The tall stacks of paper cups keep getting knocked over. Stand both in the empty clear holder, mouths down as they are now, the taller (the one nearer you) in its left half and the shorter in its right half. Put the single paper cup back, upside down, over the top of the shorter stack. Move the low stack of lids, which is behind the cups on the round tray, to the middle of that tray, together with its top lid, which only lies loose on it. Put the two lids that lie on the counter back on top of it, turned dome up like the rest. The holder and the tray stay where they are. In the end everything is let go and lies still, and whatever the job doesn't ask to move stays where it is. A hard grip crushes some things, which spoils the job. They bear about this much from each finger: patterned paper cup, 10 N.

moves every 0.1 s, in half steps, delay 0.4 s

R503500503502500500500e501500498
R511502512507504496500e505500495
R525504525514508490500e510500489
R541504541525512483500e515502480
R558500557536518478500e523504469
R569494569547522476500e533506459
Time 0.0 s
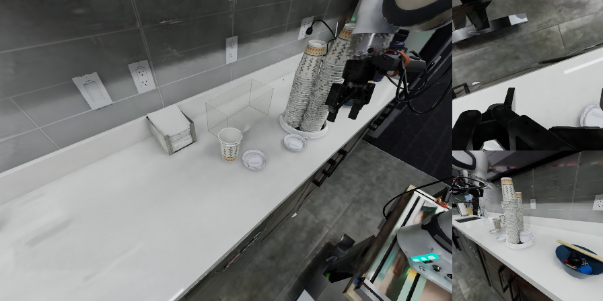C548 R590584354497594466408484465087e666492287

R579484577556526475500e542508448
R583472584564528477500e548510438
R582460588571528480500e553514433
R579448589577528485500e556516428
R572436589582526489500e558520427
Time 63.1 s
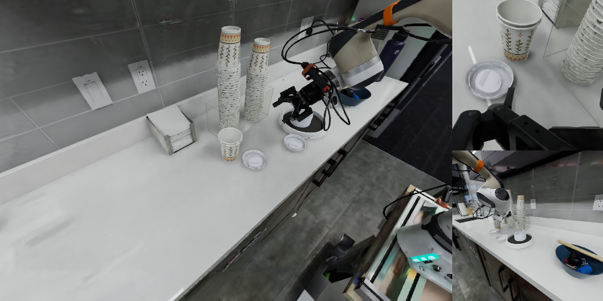C548 R550605392417553485476489596087e648499318

R467566461493516504500
R458574455491516506500
R470572462494512501500
R470574462494510500500
R473570466494510500500
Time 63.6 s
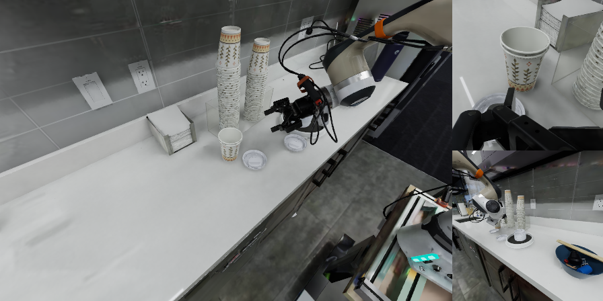C548 R539607383408539491487492599087e645499318

R469566469494510501500
R472562470494508500500
R477558475494506500500
R489546482495504497500
R494542485495504497500
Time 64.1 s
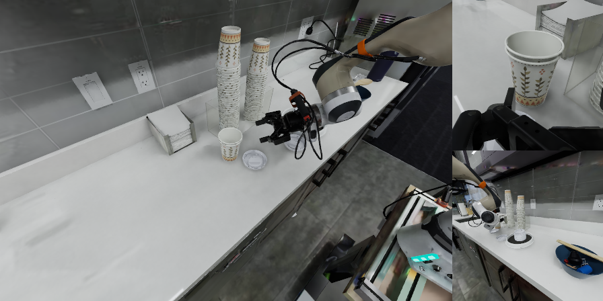C548 R530614377405531496494496600087e640503323

R497538486495504497500
R497538482497504497500
R497540480
R496540478497502495500
R497540480495502497500
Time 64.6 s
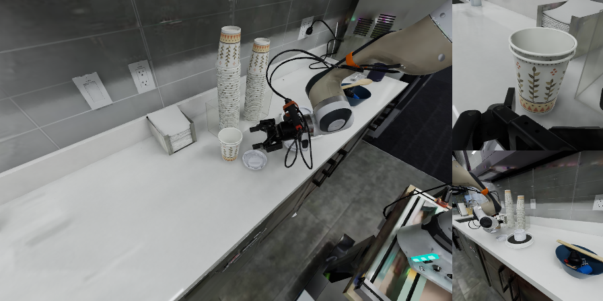C548 R524619374404527498497498600087e636506327

R499538482
R504538484497502495500
R509534485498500492500
R511532487498500492500
R511528487498500492500
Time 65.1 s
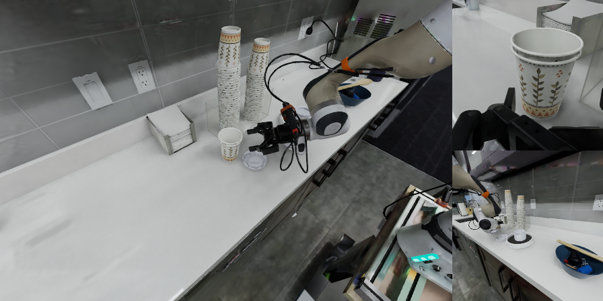C548 R522620372403525500499499600087e635507328

R513528486498500492500
R513528484498500492500
R513528486498500492500
R512522491498500492500
R511516495500500494500
R508506500
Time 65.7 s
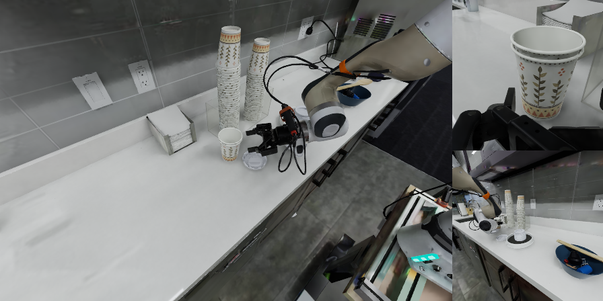C548 R521622372403524500500499600087e634508329

R506500500
R504498501
R502496501
R502494500
R502494500
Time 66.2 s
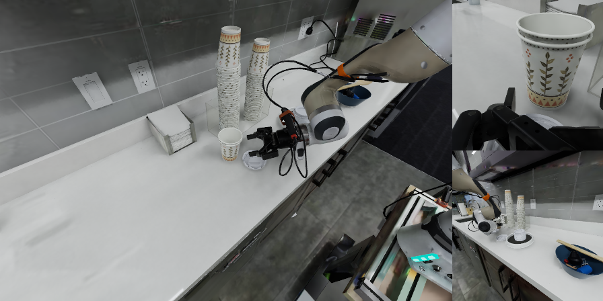C548 R522625370404527499500500600087e633509330

R500494500
R502494500
R501496498
hold
hold
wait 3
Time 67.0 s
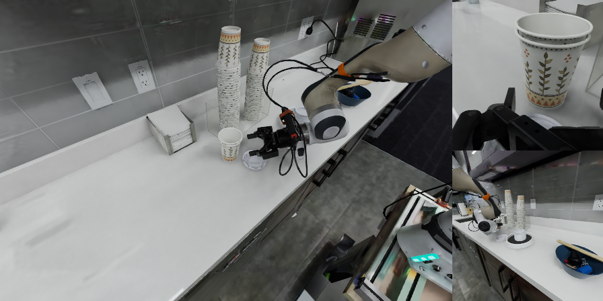C548 R522625371404527500500500600087e633509329

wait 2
R480504501
R461510502
R437518504
R420526508
R428530510
R431534512
R436534516
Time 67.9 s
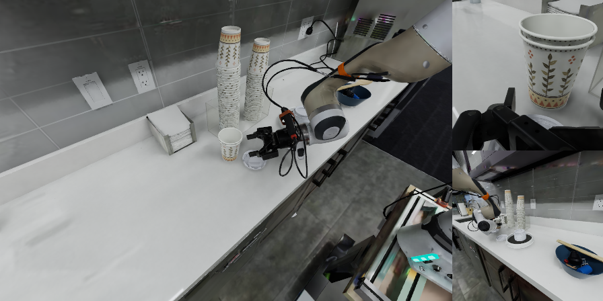C548 R521624370404528499499499600087e633509329

R447530518
R448528515
R452526514
R456524513
R462522512
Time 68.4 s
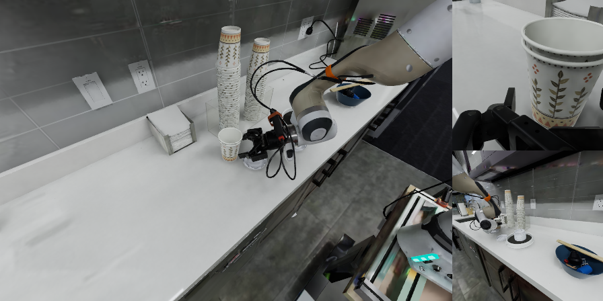C548 R511626369404528498498500600087e628512331

R464520511
R466520511
R466520511
R463520509
R468520510
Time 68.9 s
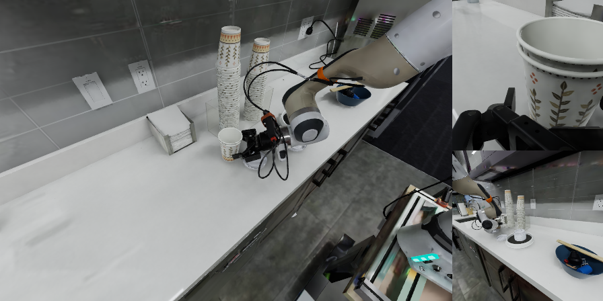C548 R506628369404528498498500600087e625515332

R474518511
R480518509
R482516511
R484516510
R484516510
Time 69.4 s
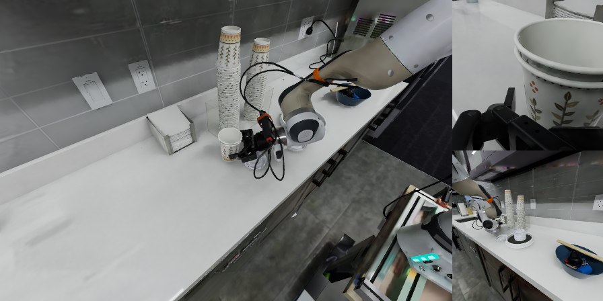C548 R503628369404528498498500600087e623517333

R485514508
R489512505
R495506503
hold
R503496503
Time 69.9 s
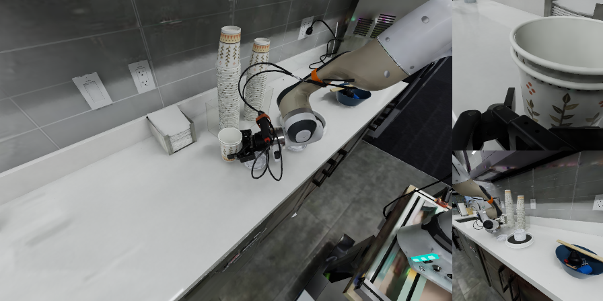C548 R502629370404528499499500600087e622518334

R505494503
R504494501
R503496497
R503496495
R503496495
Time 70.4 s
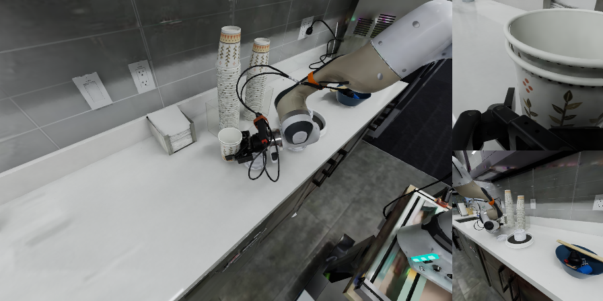C548 R500631371404527500500500600087e621520335

R503498497
R503498497
R503498497
R503498497500500500492
R503498497500500500492
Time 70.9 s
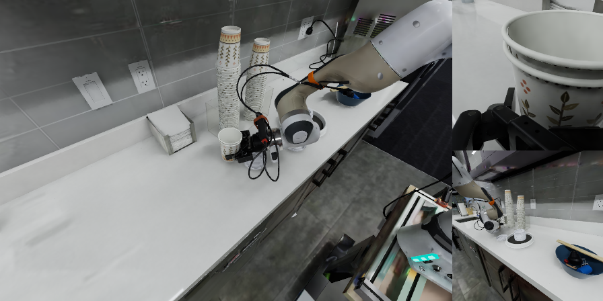C548 R500631371404527500500500600087e622520335

R503498497500500500494
R503498497
R503496497
R502496500
hold
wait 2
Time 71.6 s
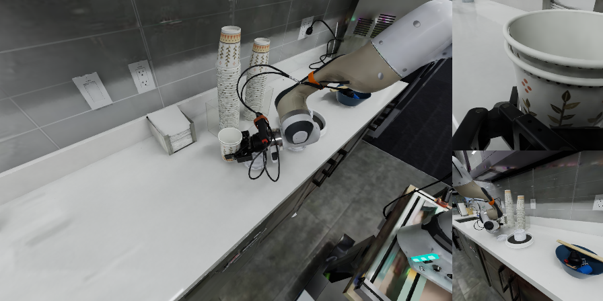C548 R500631371404527500500500600079e622520335

hold
R500466500
R500432502
R503410497504500499500
R506400492506498499500
R517382485516494498500
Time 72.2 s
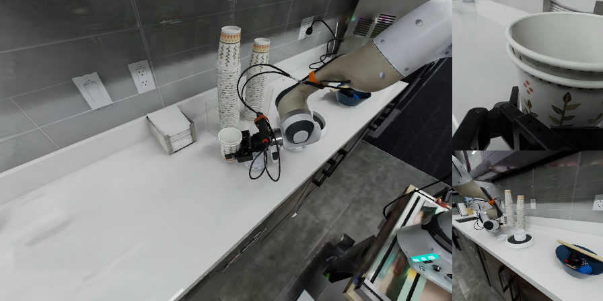C548 R501630371404527500500500600079e622519334

R525370483524490498500
R536376489537488499500
R546386494545486499500
R554408501551484499500
R560428509553484499500
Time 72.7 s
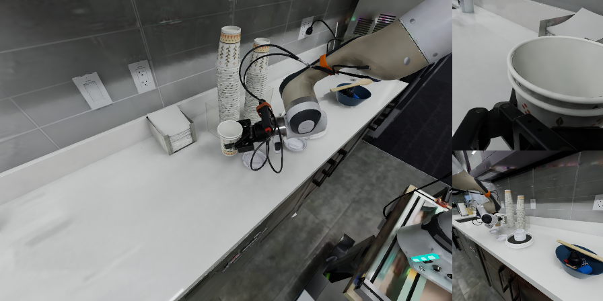C548 R500614372403526502500493600079e627511328

R562438515554484501500
R558442518554482503500
R556438517555482505500
R553436515555480505500
R553436513555480505500
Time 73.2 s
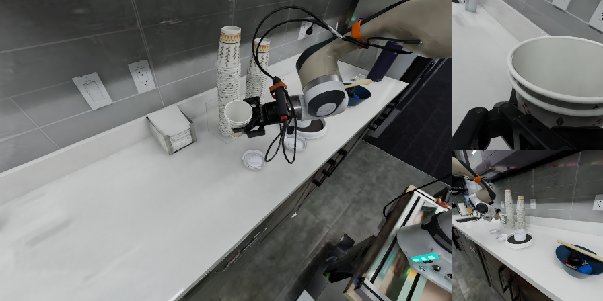C548 R508594373403525503494465594079e636501316

R552434511555480505500
R552434511555480507500
R553436513555480507500
R551438516555482507500
R550438518555482505500
